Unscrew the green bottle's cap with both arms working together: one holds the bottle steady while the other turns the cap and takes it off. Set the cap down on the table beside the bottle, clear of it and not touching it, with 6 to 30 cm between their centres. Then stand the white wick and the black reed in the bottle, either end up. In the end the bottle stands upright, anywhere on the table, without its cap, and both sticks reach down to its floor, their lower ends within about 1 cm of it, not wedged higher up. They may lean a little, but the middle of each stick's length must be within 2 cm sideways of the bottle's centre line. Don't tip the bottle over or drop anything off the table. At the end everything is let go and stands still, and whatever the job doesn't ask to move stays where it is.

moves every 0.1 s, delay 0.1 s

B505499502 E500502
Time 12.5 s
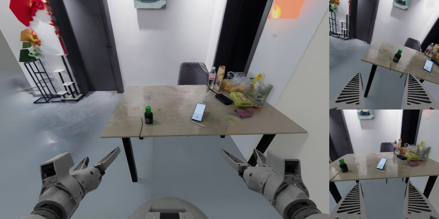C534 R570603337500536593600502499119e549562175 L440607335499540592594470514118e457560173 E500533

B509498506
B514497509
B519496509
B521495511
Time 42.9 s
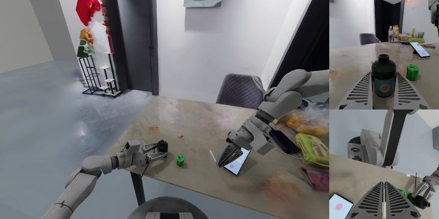C534 R554628335446582482416448512005e622521290 L497647372582527551553500415063e412597249 E500533

R482492502490512509495e496500507
R482492504491512509495
R481491504492513510495
R481492503491513510495
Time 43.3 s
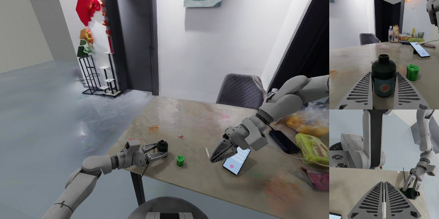C534 R546624338432572483428439533005e621523293 L497647372582527551553500415063e412597249 E500533

R482492505491513510495
R482493504491512510495
R482493504491512510495
R482493504491512510495
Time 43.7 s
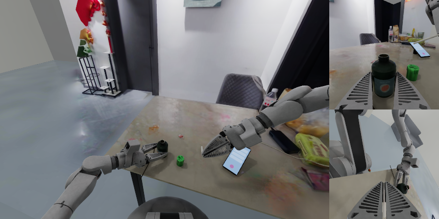C534 R538620342420559490445435552005e621525292 L497647372582527551553500415063e412597249 E500533

R482493504491512510495
R481493505491512510495
R481494506491512510495
R482494506491512510495e506514488
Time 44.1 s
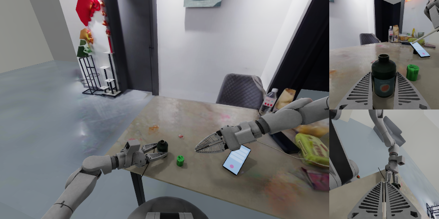C534 R530615345411546499465435568005e622528291 L497647372582527551553500415063e412597249 E500533

R482495506491513510495e507516485
R483495506491513510495
R483494506491512510495
R483494507491513510495
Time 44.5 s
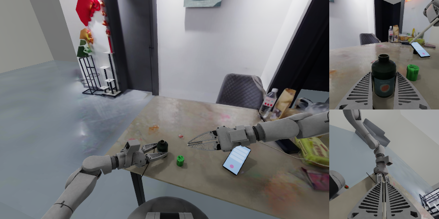C534 R523612349406533511488440579005e624532287 L497647372582527551553500415063e412597249 E500533

R482495507491513510495e505513487
R482495508491512510495e504515488
R483495508490512511495
R483496508490513511495
